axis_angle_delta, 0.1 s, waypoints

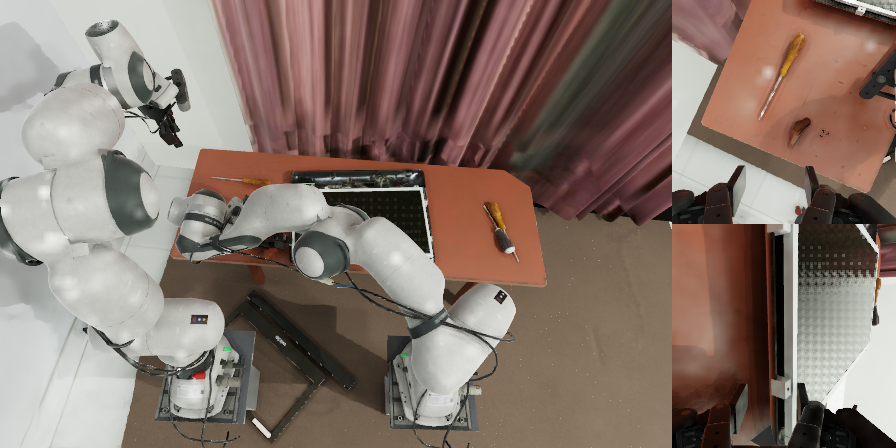R 346 115 34, -1 -84 -54, 3 -54 84, 46. L 549 415 288, 3 -10 -99, -94 -33 0, 54. Camera -180 -41 1171, 47 0 -88, 3 -100 2

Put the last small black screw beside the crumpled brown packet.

right position: -0.6 2.0 6.0; rotation: -0.62 -0.64 0.46 2.1; gripper: 4.6
left position: 0.0 -0.1 0.0; rotation: -0.58 0.07 0.81 0.1; gripper: 5.4
